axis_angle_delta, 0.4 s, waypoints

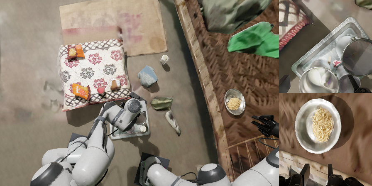R 492 -664 547, 32 33 -89, -75 -49 -45, 33. L 347 30 256, -3 -3 -100, -30 -95 4, 88. Camera 289 115 1386, 17 -10 -98, 28 -95 15

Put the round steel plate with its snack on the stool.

right position: -1.1 -3.4 -6.4; rotation: 0.41 -0.65 -0.64 33.1; gripper: 3.4
left position: -1.7 13.8 6.7; rotation: 0.23 0.16 0.96 25.4
